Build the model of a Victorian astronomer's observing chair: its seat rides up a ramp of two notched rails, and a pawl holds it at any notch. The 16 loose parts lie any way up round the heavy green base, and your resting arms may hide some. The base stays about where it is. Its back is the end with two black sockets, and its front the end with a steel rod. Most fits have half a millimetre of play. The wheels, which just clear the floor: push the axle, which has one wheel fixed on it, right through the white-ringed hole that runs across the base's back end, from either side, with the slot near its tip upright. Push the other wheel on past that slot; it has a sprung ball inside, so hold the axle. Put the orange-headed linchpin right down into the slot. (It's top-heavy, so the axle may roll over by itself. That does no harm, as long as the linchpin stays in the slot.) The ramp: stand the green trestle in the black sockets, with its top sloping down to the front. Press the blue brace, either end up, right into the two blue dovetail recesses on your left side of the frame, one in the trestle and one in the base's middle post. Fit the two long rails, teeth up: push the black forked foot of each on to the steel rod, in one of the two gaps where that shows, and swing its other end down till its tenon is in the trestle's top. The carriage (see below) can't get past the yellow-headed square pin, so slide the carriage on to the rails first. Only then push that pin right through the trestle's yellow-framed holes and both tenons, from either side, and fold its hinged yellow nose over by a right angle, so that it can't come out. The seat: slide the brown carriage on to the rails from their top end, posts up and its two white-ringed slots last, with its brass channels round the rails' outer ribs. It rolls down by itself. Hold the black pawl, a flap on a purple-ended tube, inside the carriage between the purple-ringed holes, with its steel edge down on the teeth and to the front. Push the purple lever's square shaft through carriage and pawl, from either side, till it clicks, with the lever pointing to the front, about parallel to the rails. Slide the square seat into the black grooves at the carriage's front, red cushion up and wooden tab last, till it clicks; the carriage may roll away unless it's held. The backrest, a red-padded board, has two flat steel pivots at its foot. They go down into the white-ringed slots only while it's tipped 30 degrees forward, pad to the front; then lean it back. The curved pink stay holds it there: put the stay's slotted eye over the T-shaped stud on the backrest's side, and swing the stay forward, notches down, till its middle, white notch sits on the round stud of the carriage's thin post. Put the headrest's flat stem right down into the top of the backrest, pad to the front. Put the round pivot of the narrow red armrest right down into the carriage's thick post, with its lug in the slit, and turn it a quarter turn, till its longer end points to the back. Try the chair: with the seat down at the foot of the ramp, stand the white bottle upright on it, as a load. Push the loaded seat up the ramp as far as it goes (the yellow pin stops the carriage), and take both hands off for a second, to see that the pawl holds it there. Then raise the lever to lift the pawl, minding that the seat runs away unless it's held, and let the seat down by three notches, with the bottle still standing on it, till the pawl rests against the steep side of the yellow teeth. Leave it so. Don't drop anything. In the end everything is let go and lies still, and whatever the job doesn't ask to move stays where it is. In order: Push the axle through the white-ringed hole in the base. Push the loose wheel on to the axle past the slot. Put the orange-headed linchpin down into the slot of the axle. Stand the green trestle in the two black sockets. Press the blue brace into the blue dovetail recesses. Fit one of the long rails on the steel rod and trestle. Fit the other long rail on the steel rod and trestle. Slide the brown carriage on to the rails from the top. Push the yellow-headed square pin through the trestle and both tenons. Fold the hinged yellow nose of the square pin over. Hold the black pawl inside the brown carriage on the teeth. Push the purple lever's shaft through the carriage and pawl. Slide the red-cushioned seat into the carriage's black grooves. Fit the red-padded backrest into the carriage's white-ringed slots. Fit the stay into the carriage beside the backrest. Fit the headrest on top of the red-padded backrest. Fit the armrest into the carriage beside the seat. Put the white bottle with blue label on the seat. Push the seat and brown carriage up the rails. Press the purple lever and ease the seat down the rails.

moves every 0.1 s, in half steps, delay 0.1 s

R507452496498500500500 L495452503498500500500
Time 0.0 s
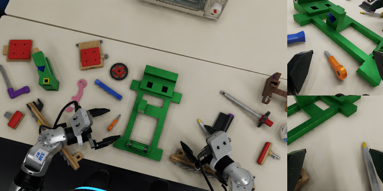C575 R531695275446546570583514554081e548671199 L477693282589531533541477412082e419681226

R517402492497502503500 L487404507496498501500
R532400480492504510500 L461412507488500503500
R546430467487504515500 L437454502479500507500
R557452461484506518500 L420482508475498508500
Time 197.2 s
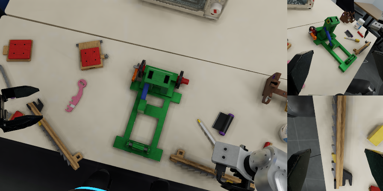C575 R549687248468594487533524591069e560632210 L441647285593524527535455418081e406622229

L493510497
L493510497
L494508499
L494508499
L494508499
L494508499
L494508499
L494508499
L494508499
L494508499
L496506499
L498504498
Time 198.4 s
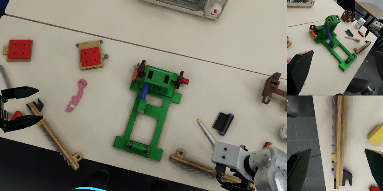C575 R549687248468594487533524591069e560632210 L441648285593525527536454419081e406622229

hold
hold
R496522499500500502466
R491540496500500502466
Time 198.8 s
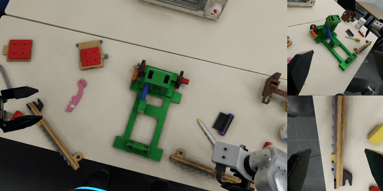C575 R549688248468594487533523591056e560632210 L440648285593525528537454419081e406622229

R489546496500500502480
R491538498
R494530499
R493526497
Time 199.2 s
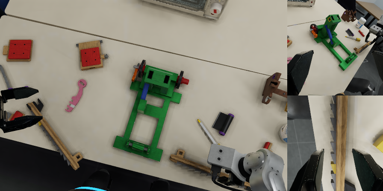C575 R548695247467593488534524591036e560635210 L440648285593525528537454419081e406622229

R493522497
R493520497
R496516499
R496516499
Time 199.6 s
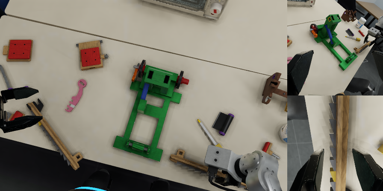C575 R547698247467594488534524591036e561636211 L440649285593525528537454419081e406622229

R494516499
R493516497
R496512499
R498506498
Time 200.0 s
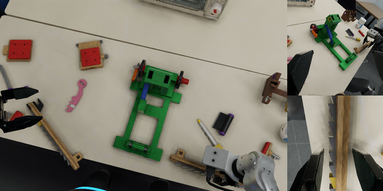C575 R546700246467594488534524591036e561638211 L440649285593525528537454419081e406622229

hold
hold
hold
R500500500500500500464
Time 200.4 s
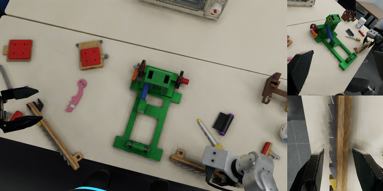C575 R546700246467594488534524591036e561638211 L440649285593525528537454419081e406622229

R500500500500500500464
R500490500500500500477
R500480500500500500478
R500460500500500500478
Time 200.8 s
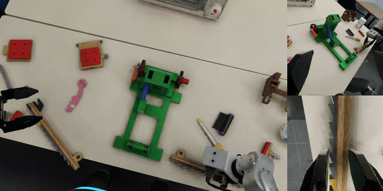C575 R547699246468594487534524591023e560637210 L440649285593525528537454419081e406622229

R497444503
R495458503
R495480503
R495494503
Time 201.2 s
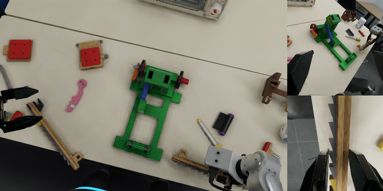C575 R546693246468594487534524591023e560633210 L440649285593525528537454419081e406622229

R498494502
R499496504
R499496504
R499496504
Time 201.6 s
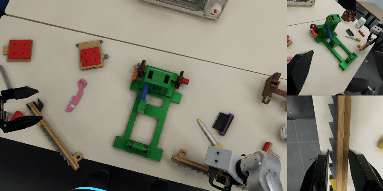C575 R546693246468594487534524591023e560633210 L440649285593525528537454419081e406622229

R499496504
R497496505
R497496505
R499496504
R499496504
R499496504
R499496504
R499496504
R499496504
R497496505
R499496504
R498498502
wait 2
R484490528508508510490
R467482553517516519490
R469480554516516517490
R467476553515518519490
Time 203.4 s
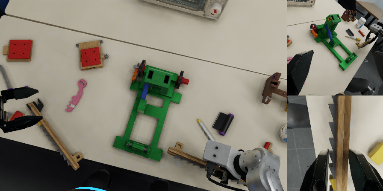C575 R542691252460591495537521591023e560635211 L440649285593525528537454419081e406622229

R462472558516520525490
R468478548513516522490
R465472547512516524490
R460464552512518528490
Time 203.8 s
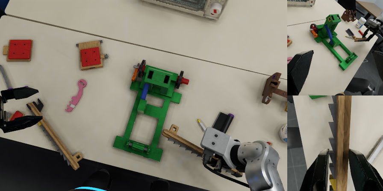C575 R536687260449586506543519588023e561638214 L440649285593525528537454419081e406622229

R468470542509514523490
R468468540508514527490
R461462546509516533490
R452458550511520541490
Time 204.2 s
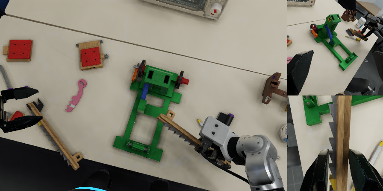C575 R529682268436575516548523585023e560641217 L440649285593525528537454419081e406622229

R454462549509520541490
R457468545505520542490
R460474542503518542490
R464474539501518543490
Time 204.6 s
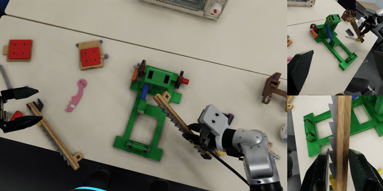C575 R522677276422557526551533580023e559646220 L440649285593525528537454419081e406622229

R465474537499518543490
R469474534498518544490
R468476532496516544490
R472476529494516544490
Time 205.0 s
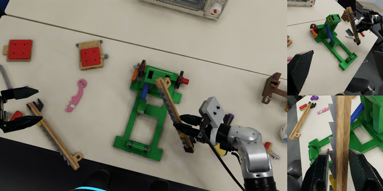C575 R516675282414537535549547573023e558652222 L440649285593525528537454419081e406622229

R473476527493514543490
R474478522491514543490
R474478522491512543490
R475478518490510545490
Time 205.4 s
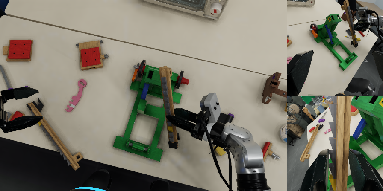C575 R511673286411517541542563565023e555658223 L440649285593525528537454419081e406622229

R477478517488510546490
R479480515487508544490
R478480513487506544490
R480490500489504535490
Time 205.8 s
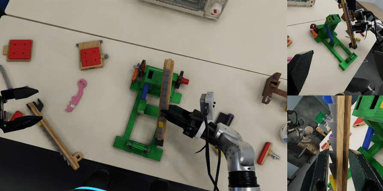C575 R508671288411498546527578557023e552663224 L440649285593525528537454419081e406622229

R484496491493502524490
R485498487497500515490
R483492487501498514490
R483494487501498512490
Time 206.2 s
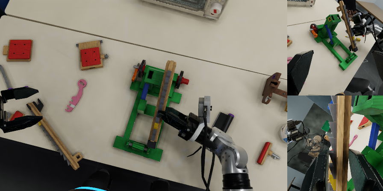C575 R506673287413491549520583551023e550667222 L440649285593525528537454419081e406622229

R485494487501498512490
R485492489503498512490e486520491
R488490492504498509490e486518493
R490492492
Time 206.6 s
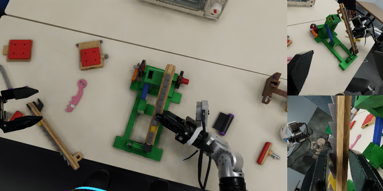C575 R505673285414486550516585550023e549669220 L440649285593525528537454419081e406622229

R492490494
R490490494
R491490496
R491492496
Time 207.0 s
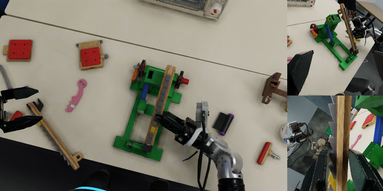C575 R505673285414487550516585551023e549670220 L440649285593525528537454419081e406622229

R491490496
R491490498
R491490496
R491490496
R491490496
R491490496
R491490498
R493492497
R496494499
R496494499
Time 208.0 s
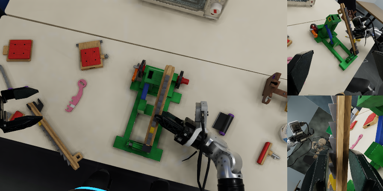C575 R504673285414486549515584551023e548670220 L440649285593525528537454419081e406622229

R496494499
R496494499
R496494499
R496494499
R496494499
R498496500
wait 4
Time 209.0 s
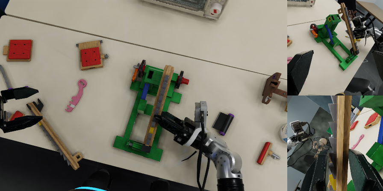C575 R504672285414485548515584552023e548670220 L440649285593525528537454419081e406622229

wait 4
R500500498
R499502494
R498506492
R498506490
R498506490
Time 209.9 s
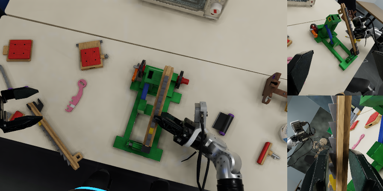C575 R504673284414485549514584552023e548670219 L440649285593525528537454419081e406622229

R497508488
R497510488
R497510488
R495512487
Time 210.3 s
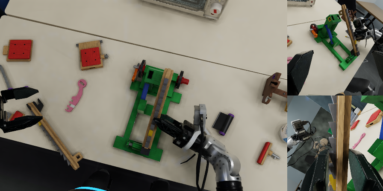C575 R504673282414484548514584552023e548671218 L440649285593525528537454419081e406622229

R495512487
R495512487
R495512487
R495512489496498499490
